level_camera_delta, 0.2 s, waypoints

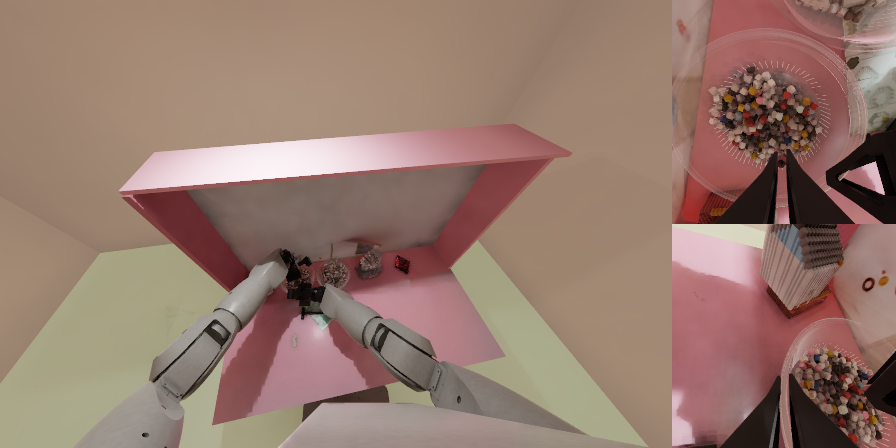R -214 938 354, -79 57 22, 2 -33 94, 7. L -210 912 430, 10 99 4, 49 -1 -87, 8. Base. Camera 1003, 0 75 66, 100 0 0

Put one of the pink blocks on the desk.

R502503499498499499495 L483481506500499501495 B499501501
